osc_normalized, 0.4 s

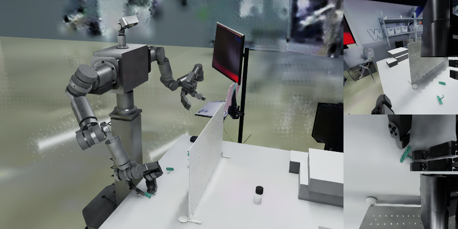R 255 -286 21, 41 -27 -87, -66 -74 -8, 33, tips -109 -50 144, -113 -82 142, -91 -100 144, -51 -80 42, -35 -101 42. L 338 444 340, 92 0 -39, 14 -94 32, 168, tips -105 4 160, -204 187 112, -182 211 113, -47 84 41, -29 104 40. Camera 898 -1679 1015, -32 88 -34, 94 34 0

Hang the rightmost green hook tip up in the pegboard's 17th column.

[0.000, -0.001, -0.022, -0.005, 0.001, 0.001, 0.71, -0.003, -0.018, -0.015, 0.035, 0.036, -0.019, 0.035, 0.038, -0.020, 0.000, 0.000, 0.000, 0.000, 0.000, 0.000, 0.000, 0.000, 0.000, 0.000, 0.000, 0.000, -1.00, 0.000, 0.000, 0.000, 0.000, 0.000, 0.000, 0.000, 0.000, 0.000, 0.000, 0.000, 0.000, 0.000, 0.000, 0.000]
